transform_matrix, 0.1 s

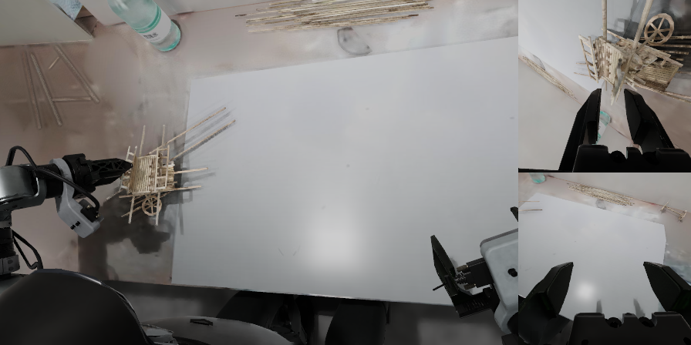R 175 -275 179, 74 33 -58, 40 -92 -1, 82. L 245 239 118, 31 -38 -87, -28 84 -47, 26. Camera 145 -187 685, 16 31 -94, 7 -95 -30
right matrix: 0.539 0.401 0.741 0.175 0.224 -0.916 0.333 -0.275 0.812 -0.013 -0.584 0.179; gripper: 0.082
left matrix: -0.907 -0.279 0.314 0.245 -0.390 0.837 -0.383 0.239 -0.156 -0.471 -0.868 0.118; gripper: 0.026

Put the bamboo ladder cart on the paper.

left matrix: -0.904 -0.287 0.316 0.245 -0.396 0.840 -0.371 0.239 -0.159 -0.461 -0.873 0.116; gripper: 0.000
